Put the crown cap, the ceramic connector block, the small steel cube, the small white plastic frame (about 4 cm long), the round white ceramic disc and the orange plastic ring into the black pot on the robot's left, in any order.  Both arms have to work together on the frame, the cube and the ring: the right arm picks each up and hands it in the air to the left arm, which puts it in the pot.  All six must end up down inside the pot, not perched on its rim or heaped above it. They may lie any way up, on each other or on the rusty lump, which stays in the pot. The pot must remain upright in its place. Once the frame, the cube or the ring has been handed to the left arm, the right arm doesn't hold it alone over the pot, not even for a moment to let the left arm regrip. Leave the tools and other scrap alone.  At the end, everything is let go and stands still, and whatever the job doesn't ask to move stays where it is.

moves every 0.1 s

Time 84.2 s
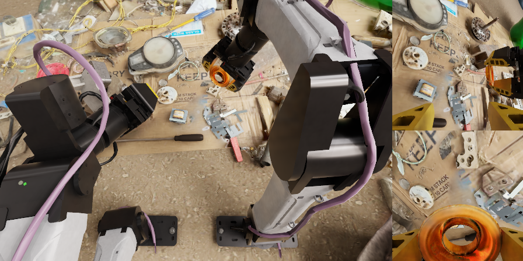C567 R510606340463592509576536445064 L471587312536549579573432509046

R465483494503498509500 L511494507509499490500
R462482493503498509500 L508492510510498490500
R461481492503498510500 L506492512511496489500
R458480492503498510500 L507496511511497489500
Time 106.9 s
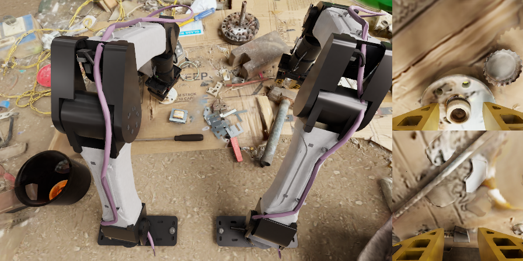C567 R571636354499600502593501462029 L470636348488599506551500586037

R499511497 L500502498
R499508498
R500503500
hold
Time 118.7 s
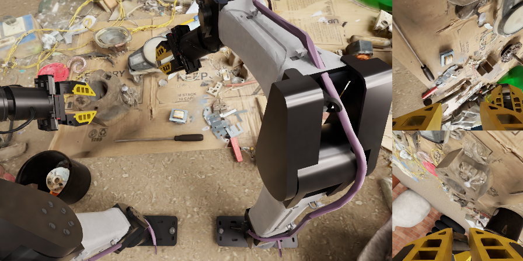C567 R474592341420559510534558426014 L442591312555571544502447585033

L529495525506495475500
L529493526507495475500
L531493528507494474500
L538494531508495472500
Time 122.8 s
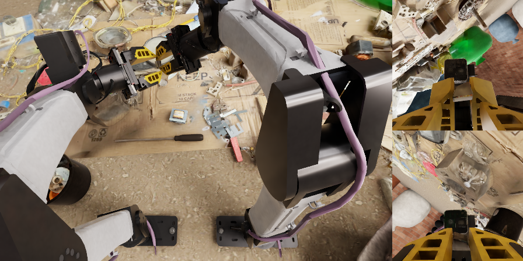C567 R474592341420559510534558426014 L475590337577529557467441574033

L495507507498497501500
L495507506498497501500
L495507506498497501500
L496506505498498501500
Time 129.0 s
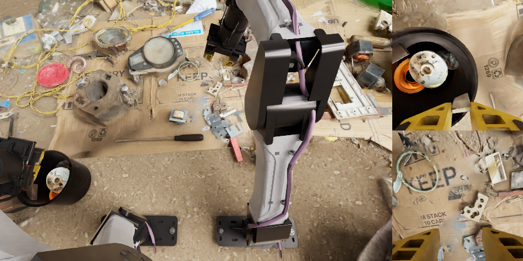C567 R512612359478597509596524482037 L410602280480593531523474594015

R522517517508492486500 L493524477475513491500
R522520515507492486500 L496524480476514490500
R522523515506492486500 L498524483478516490500
R521523517507492486500 L500524486479517489500
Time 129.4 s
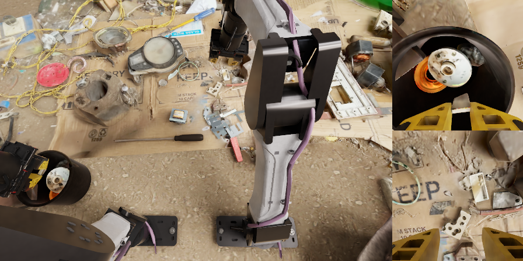C567 R517617363490598515599511494037 L407610276495599510535493593015

R517522517506494489500 L501525489485512493500
R513520515504497492500 L502524492490508496500
R510517513503499495500 L501522494494505499500
R508515511502500496500 L502523494495503499500
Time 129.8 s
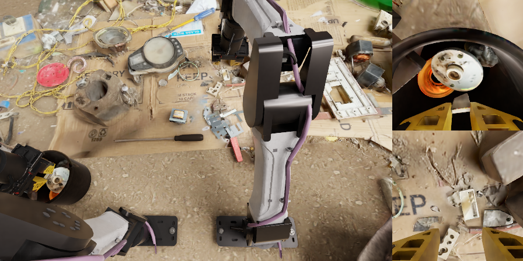C567 R519623367496598518600505499037 L407616275499600503541498591015

R508512509502500497500 L502522495496503498500
R507510507501500497500 L502520496496502498500
R507510506 L502518496496502498500
R507509505 L502517496496502498500
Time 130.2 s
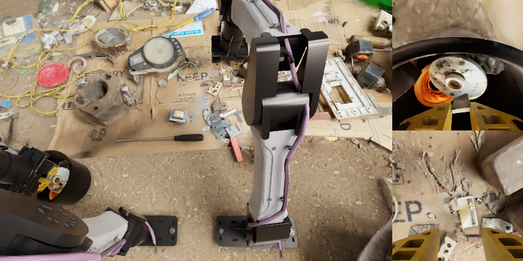C567 R520625368497598519600503501037 L406620275499600503542498591015

R507509506 L503517495496502498500
R507508506 L503517495496502498500
R507506506 L504515495496501498500
R507503505502502498500 L504512495496501498500
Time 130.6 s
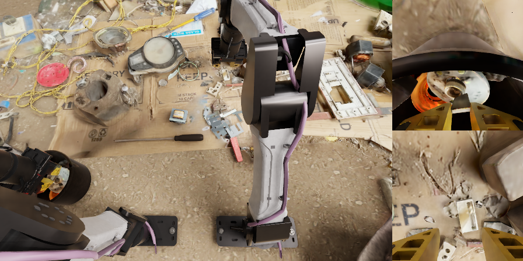C567 R520627368497598518600503501037 L405623276499600503542498591015

R506502505502502498500 L505509494496501498500
R506501504 L505508494496501498500
R506502503 L506508493496501497500
R505502502 L506507494496501498500
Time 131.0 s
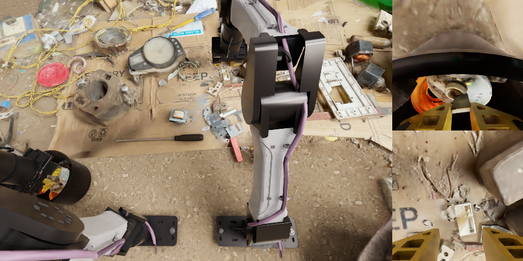C567 R521627370498598520600502501037 L406623275499600502542499591015

R504502501 L504505495497501498500
R502502499 L504505495497501498500
R501502499 L503504495497500498500
R500502498 L502504496
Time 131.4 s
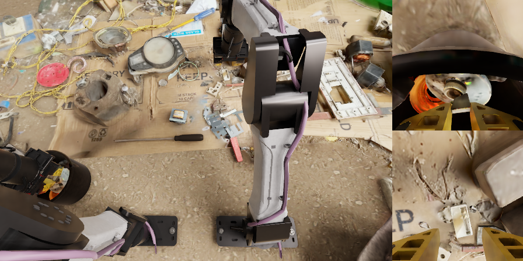C567 R521627370499598520600501500037 L406624275499600502543499590015

L502504496
L501504496
L501504496
L501503496
L501503496
L501503496
L501503496
L501503496
L501503496
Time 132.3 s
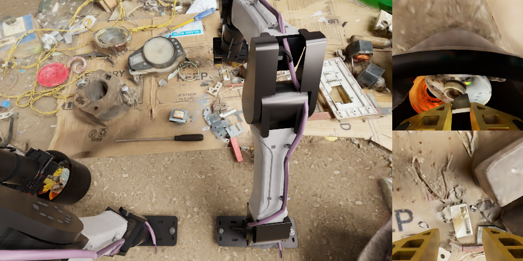C567 R521627370499598520600501500037 L406624275500600501543499590015

L501503496
L501503497498500500514
L501503497498500500512
L498488499499500500507
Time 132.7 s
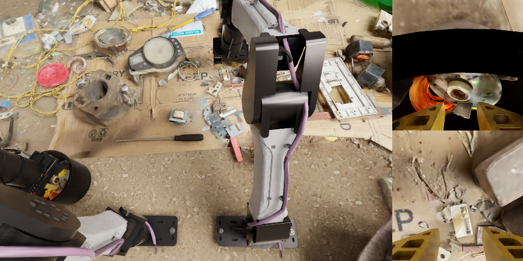C567 R521627370499598520600501500037 L407626273502600497543502590027

L493469505
L494447510504501503500
L499434513504501503500
L513443519505504502500
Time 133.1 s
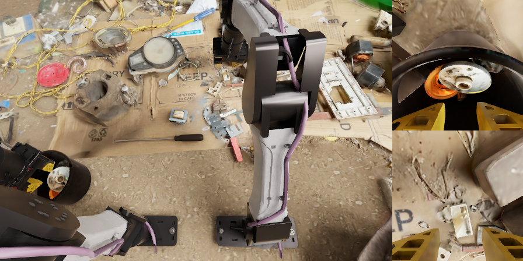C567 R521627369499598520600501500037 L404614276499600498545502589027

L527455525506506502500
L535467528506506502500
L535475532507506503500
L531481536509505504500
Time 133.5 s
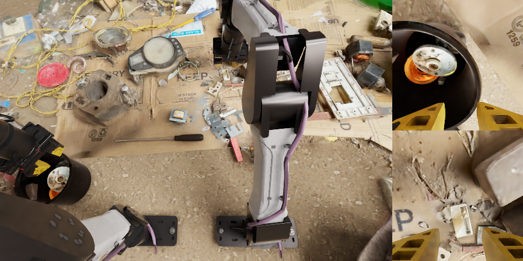C567 R521627369499598520600501500037 L414608285497600499556502583027

L529485537511505505500
L528489538511504505500
L528492539511504505500
L527494541512504505500
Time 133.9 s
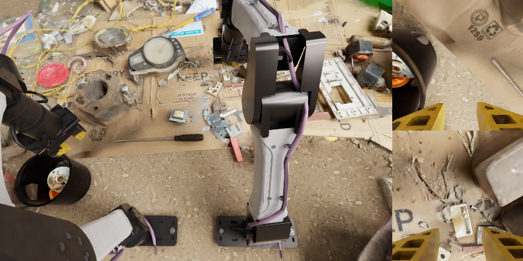C567 R521627369499598520600501500037 L423607294495600503564501577027

L525494541512504506500
L524494542512504506500
L524494543512504506500
L524496543512504505500
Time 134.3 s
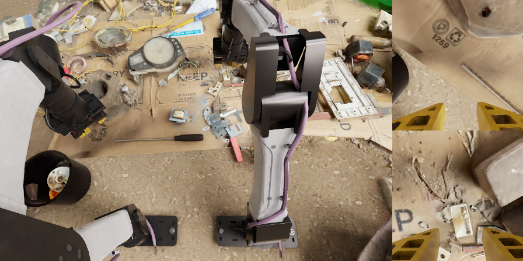C567 R521627369499598520600501500037 L433608305490599510572500570027

L524497544512505504500
L523497544512505504500
L524496546512505504500
L525495547512506504500
